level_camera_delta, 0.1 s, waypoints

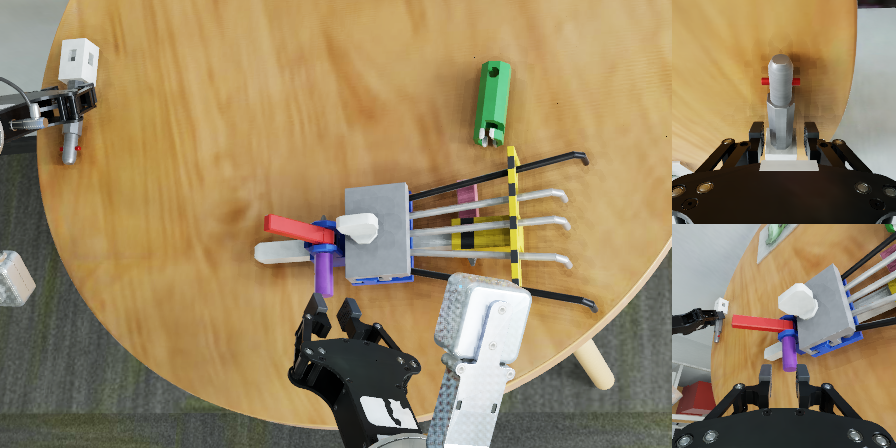R -200 651 148, -42 45 79, 71 70 -3, 18. L -464 693 374, 4 82 57, -100 1 6, 29. Camera 715, -28 91 31, 96 29 0

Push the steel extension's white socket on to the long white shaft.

R500500500501499500499 L501508503499501500492
